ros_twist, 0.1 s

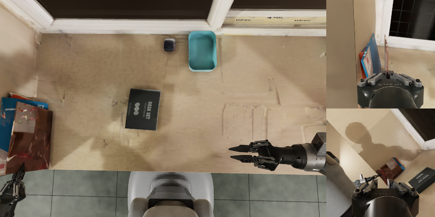R 241 -183 270, 4 100 0, 74 -2 -67, 25. L 173 543 147, 94 -3 -34, 1 -99 12, 4. Camera 293 4 905, 12 4 -99, 2 -100 -4

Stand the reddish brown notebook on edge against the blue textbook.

right_twist: {linear: {x: 0.000, y: 0.000, z: 0.000}, angular: {x: 0.00, y: 0.00, z: 0.00}}
right_gripper: {position: 0.026}
left_twist: {linear: {x: -0.002, y: 0.020, z: -0.009}, angular: {x: -0.02, y: -0.03, z: 0.04}}
left_gripper: {position: 0.000}
